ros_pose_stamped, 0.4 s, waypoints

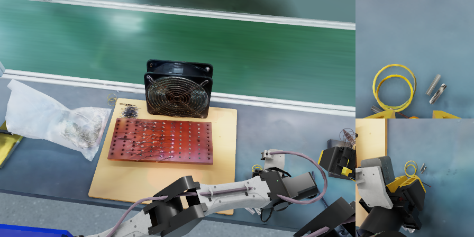R 279 -385 226, 47 46 -76, 0 -86 -52, 94. L 323 -252 33, 68 1 -73, 2 -100 1, 22. Camera -116 -44 968, 54 7 -84, 13 -99 0
right_pose: {position: {x: 0.2793, y: -0.3848, z: 0.2260}, orientation: {x: -0.935, y: 0.064, z: -0.232, w: 0.261}}
right_gripper: {position: 0.0940}
left_pose: {position: {x: 0.3226, y: -0.2520, z: 0.0335}, orientation: {x: 0.930, y: 0.010, z: 0.368, w: 0.000}}
left_gripper: {position: 0.0216}

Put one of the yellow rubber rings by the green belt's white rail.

right_pose: {position: {x: 0.2795, y: -0.3848, z: 0.2262}, orientation: {x: -0.935, y: 0.064, z: -0.232, w: 0.261}}
left_pose: {position: {x: 0.3202, y: -0.2541, z: 0.0188}, orientation: {x: 0.934, y: 0.003, z: 0.357, w: -0.001}}
left_gripper: {position: 0.0202}
